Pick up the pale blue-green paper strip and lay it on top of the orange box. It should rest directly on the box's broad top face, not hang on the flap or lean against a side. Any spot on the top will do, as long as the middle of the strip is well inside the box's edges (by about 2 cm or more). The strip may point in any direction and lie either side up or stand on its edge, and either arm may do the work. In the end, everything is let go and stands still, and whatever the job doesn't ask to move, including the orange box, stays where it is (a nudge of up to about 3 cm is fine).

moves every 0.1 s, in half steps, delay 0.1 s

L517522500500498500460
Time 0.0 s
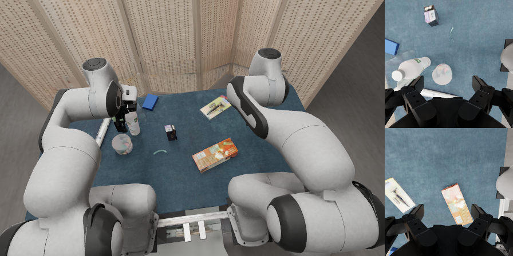C560 R557703384498600499507499400085e566618267 L430701375501600503509503400085e441618255

L533542502500496500460
L546562504500496500464
L544564505500496500473
L541560505498496499482
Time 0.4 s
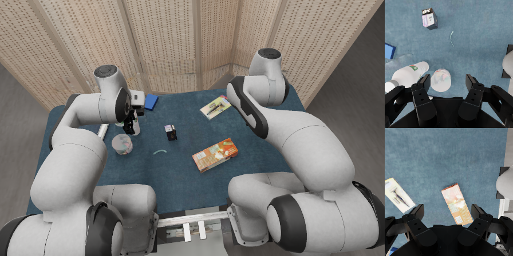C560 R557703384498600499507499400085e566618267 L437710375501600503512503401058e441618257

L526536502500498500491
L522538504500498500500
L526548502500496500500
L536570502498494499500
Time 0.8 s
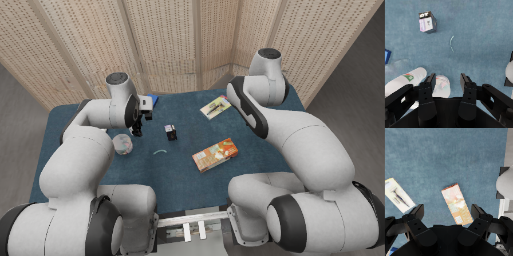C560 R557703384498600499507499400085e566618267 L442719375501600502513502401045e441616261

L525546503
L518538506
L520546503500496500500
L532574501
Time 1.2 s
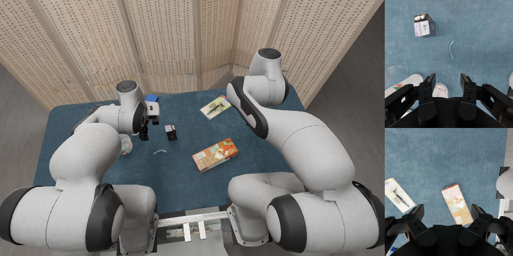C560 R557703384498600499507499400085e566618267 L447729376501600502516502401045e441613268

L520550503
L515540504500496500500
L515548504
L522574501499496502500
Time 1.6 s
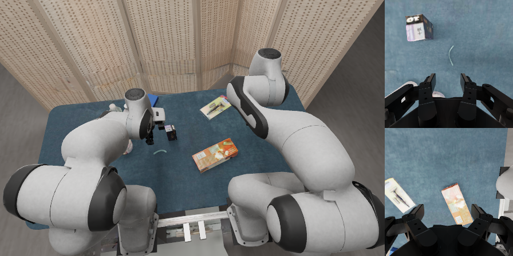C560 R557703384498600499507499400085e566618267 L451739376500600501518501402045e442611277

L515552504
L509540504500496500500
L508540503
L512556501
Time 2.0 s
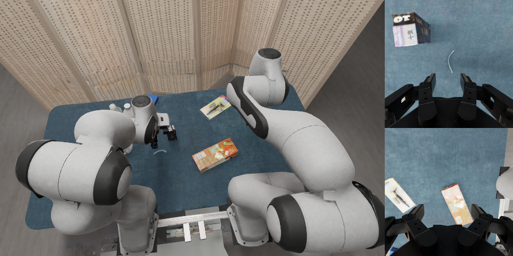C560 R557703384498600499507499400085e566618267 L454750376500600501520501402045e443610289

L509548502500498500500
L504526505
L502520504
L503522502500498500500
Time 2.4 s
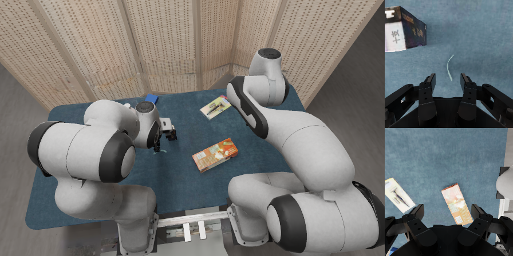C560 R557703384498600499507499400085e566618267 L456758376500600501521501402045e443610300

L502522501
L502518501
L502514501
L503516502500498500500
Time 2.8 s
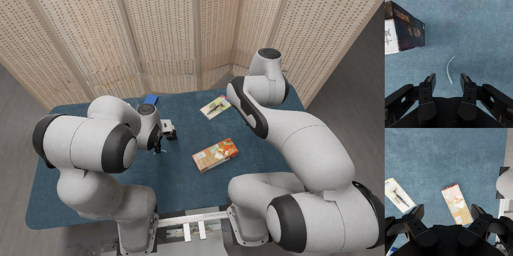C560 R557703384498600499507499400085e566618267 L456762376500600501522500402045e443611305

L503516502
L500512503
L500504503
hold
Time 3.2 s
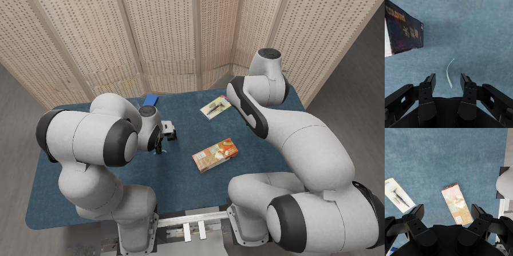C560 R557703384498600499507499400085e566618267 L457765376500600500523500403045e443612309

hold
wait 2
L500512500499498502500
L500522503499496502500
L502526504
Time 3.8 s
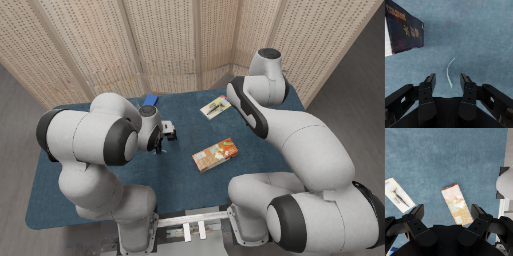C560 R557703384498600499507499400085e566618267 L456766376500600500524500403045e443612310

L501520506500498500500
L500512503
L499512504500496500491
L500516503500496500491
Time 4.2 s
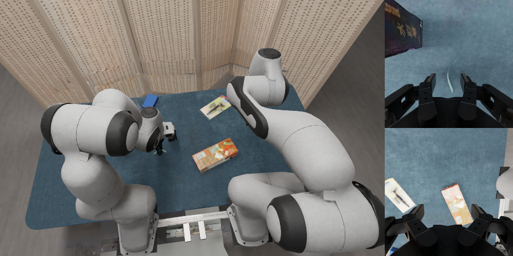C560 R557703384498600499507499400085e566618267 L457769376499600500526500403043e442613315

L499516502500498500494
L500510500500500500464
L502504501501500498464
L502502501500500500468
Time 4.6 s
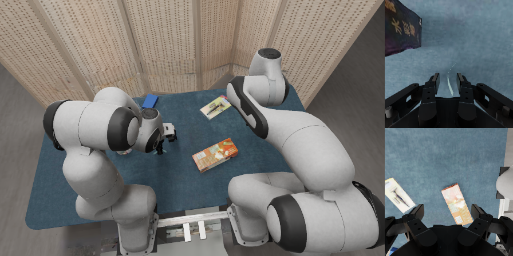C560 R557703384498600499507499400085e566618267 L457771377499600499527500404027e442614319

L500502500500500500477
L500502500500500500486
L499502502500500500495
hold
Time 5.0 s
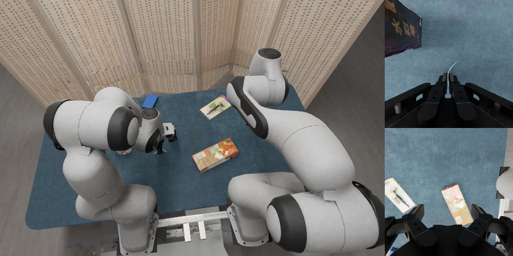C560 R557703384498600499507499400085e566618267 L457772377499600500527500404004e442615319

hold
hold
hold
L506474499
L508448499
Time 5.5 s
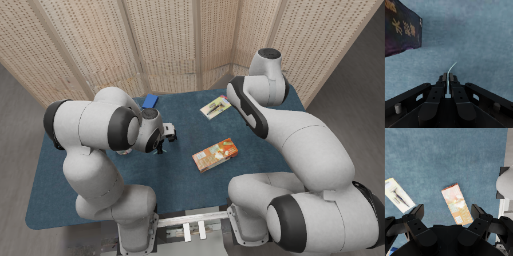C560 R557703384498600499507499400085e566618267 L457771377499600499527500404004e442614317

L533416492
L552406484
L569430481
L563454485
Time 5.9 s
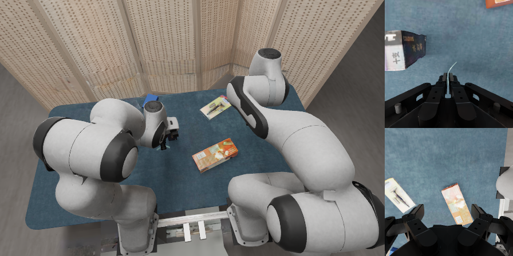C560 R557703384498600499507499400085e566618267 L465756376499600500526500404004e445610300

L558472488
L536482492
L540482490
L551486488
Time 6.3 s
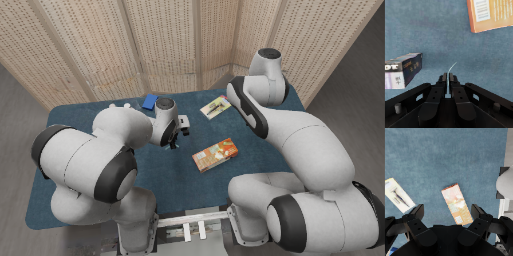C560 R557703384498600499507499400085e566618267 L475751374499600500526500404004e446610293

L573482485
L547486490
L539494491
L550500490501498498496
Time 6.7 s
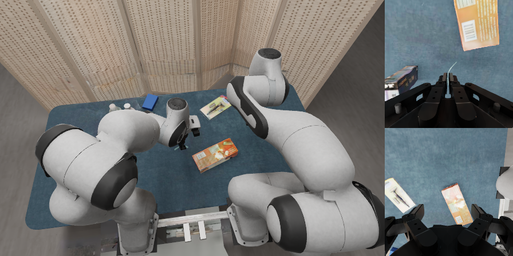C560 R557703384498600499507499400085e566618267 L486748372499600500526500404004e447610292

L578498485
L547498490
L536504495
L549508491
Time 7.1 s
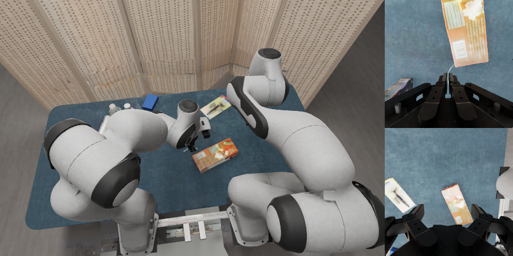C560 R557703384498600499507499400085e566618267 L497748369500600500527500404004e449611295

L578510485
L547506490
L530514497
L532520497
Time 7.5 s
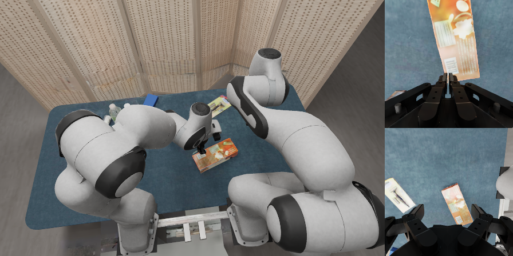C560 R557703384498600499507499400085e566618267 L508750367500600500527500404004e452611301

L552524491
L542518494
L521510498
L514512498
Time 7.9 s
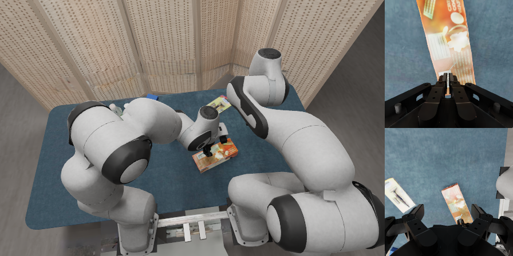C560 R557703384498600499507499400085e566618267 L516754366500600500527500404004e454613308

L511514498
L508516499
L506514499
L506510499
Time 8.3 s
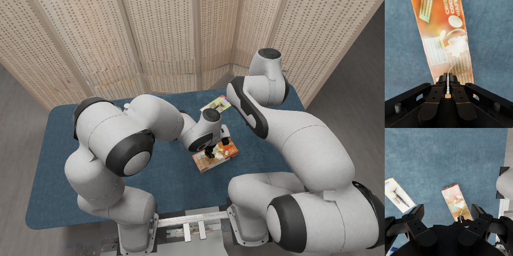C560 R557703384498600499507499400085e566618267 L518758365500600500527500404004e455614312

L507510500
L507510500
L504508501
hold
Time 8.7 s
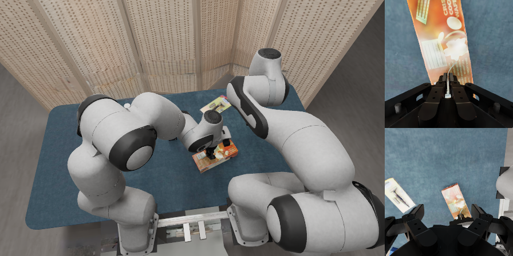C560 R557703384498600499507499400085e566618267 L520760365500600500527500404004e455615315

hold
hold
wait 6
L498500499500500500526
L498498499500500500526
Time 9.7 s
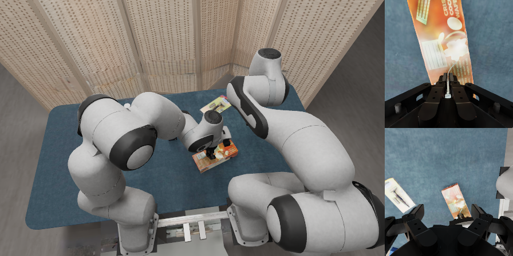C560 R557703384498600499507499400085e566618267 L520760365500600500527500404005e456615315

L500498500500500500540
L500498500500500500535
L500480500498500499540
L500458500498500499540
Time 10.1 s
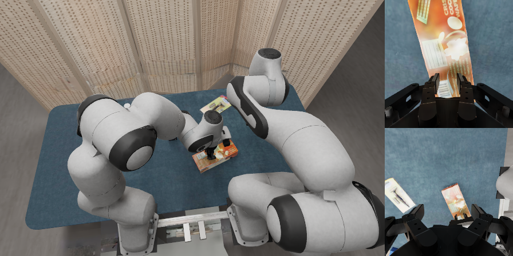C560 R557703384498600499507499400085e566618267 L520759365500600500527500404037e455615313

L495430496500502500540
L490418490502502501536
L481418481500500500527
L477424478500500500518
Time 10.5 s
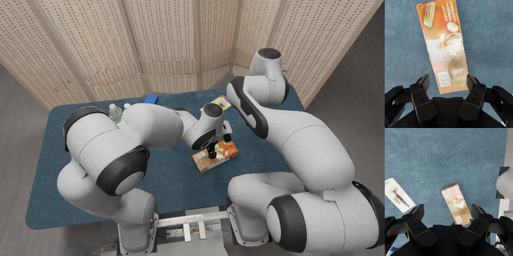C560 R557703384498600499507499400085e566618267 L519746364500600501527501404071e452612299

L472440474498500499510
L472452474
L480478483
L494494495
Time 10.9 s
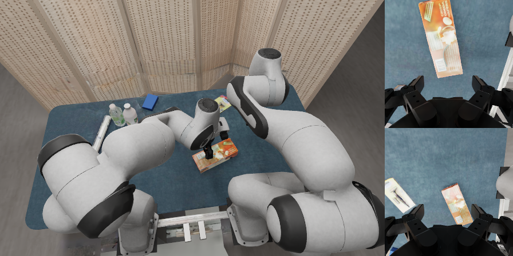C560 R557703384498600499507499400085e566618267 L513734360500600500527500404085e448611282

L502504501
L502504504
hold
hold
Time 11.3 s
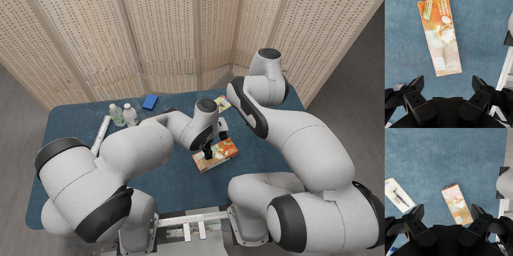C560 R557703384498600499507499400085e566618267 L513734359501600500527500404085e447611281

hold
hold
hold
hold
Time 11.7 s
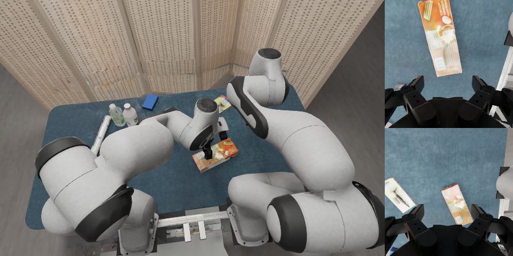C560 R557703384498600499507499400085e566618267 L513734359501600500527500404085e447611281

hold
hold
hold
hold
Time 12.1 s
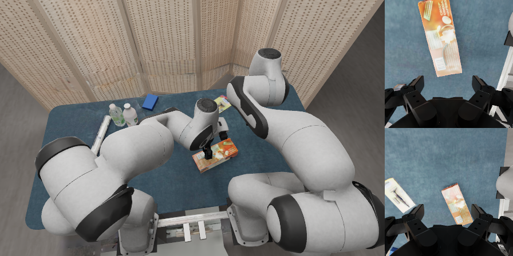C560 R557703384498600499507499400085e566618267 L513734360501600500527500404085e447611281

hold
hold
hold
hold
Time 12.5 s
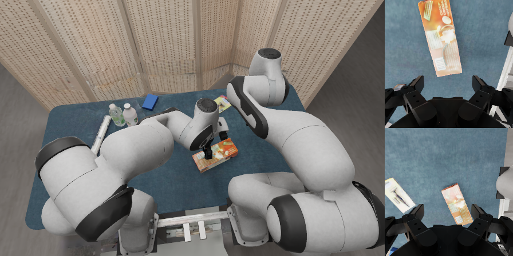C560 R557703384498600499507499400085e566618267 L513734360501600500527500404085e447611281

done
